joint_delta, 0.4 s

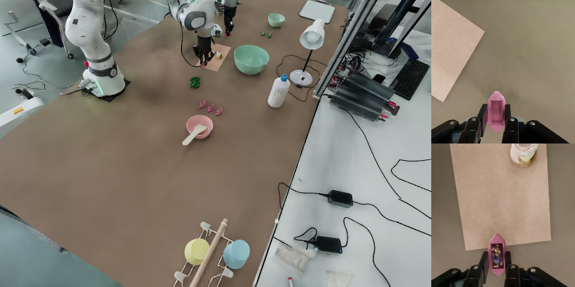R joints 32 22 17 -132 -16 152 -30, 330 -124 40, 0 -1 -100, 100 4 0, 25. L joints -11 12 -30 -149 20 160 81, 318 225 48, 1 0 -100, -66 75 -1, 25. Camera 861 -1142 883, -21 53 -82, 89 45 6

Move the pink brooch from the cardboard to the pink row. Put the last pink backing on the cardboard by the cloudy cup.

R430445510430534521421475 L428543523563502467341475
